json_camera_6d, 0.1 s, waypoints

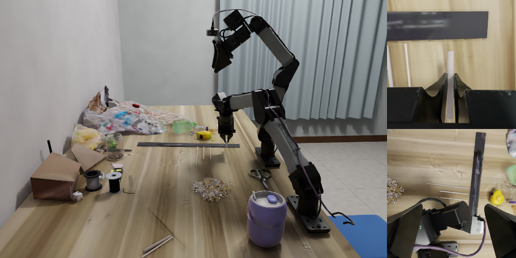R 94 -270 1378, -79 59 19, -6 -38 92, 87. L 161 50 1549, 10 50 86, 99 -3 -10, 9. Camera 597, 0 -95 -31
{"right": {"position": [0.094, -0.270, 1.378], "rotation": [-0.616, -0.714, -0.332, -0.058, -0.379, 0.924], "gripper": 0.087}, "left": {"position": [0.161, 0.050, 1.549], "rotation": [0.021, -0.868, 0.496, 0.995, -0.033, -0.099], "gripper": 0.009}}

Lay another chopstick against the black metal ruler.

{"right": {"position": [0.094, -0.270, 1.377], "rotation": [-0.611, -0.719, -0.333, -0.057, -0.379, 0.924], "gripper": 0.087}, "left": {"position": [0.146, 0.044, 1.561], "rotation": [0.026, -0.884, 0.467, 0.999, 0.008, -0.039], "gripper": 0.000}}
